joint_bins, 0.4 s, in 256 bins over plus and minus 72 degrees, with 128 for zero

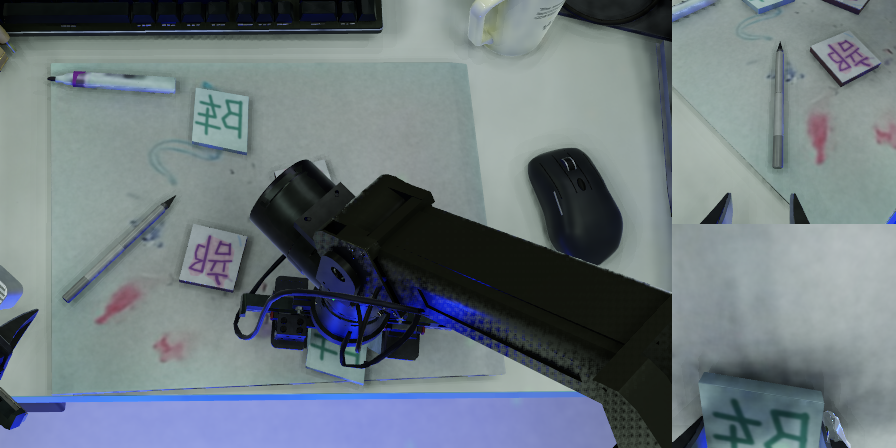R joints 44 105 64 -47 1 49, 230 -87 18, 1 0 -100, -8 -100 0, 52. L joints -12 49 13 -1 23 20, 237 183 70, 59 -54 -60, -67 -74 1, 27. Camera -2 -1 874, 37 -9 -93, -1 -100 9

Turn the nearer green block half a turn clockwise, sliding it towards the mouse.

114 118 116 131 127 114 149 128 128 128 128 128 128 78
